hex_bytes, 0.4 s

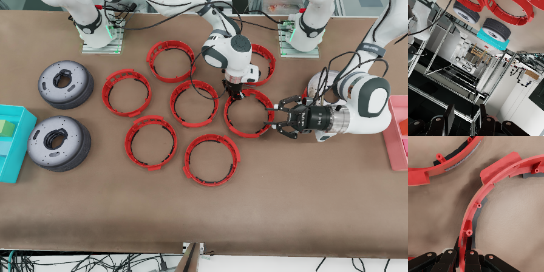R 134 1016 540, 2 100 -4, 64 -5 -77, 9. L 201 689 302, -100 -1 3, -3 50 -87, 38. Camera 1056, 0 95 33, 100 0 0

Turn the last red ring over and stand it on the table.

7EE7DA81780F7F1812F52800800800800800800913
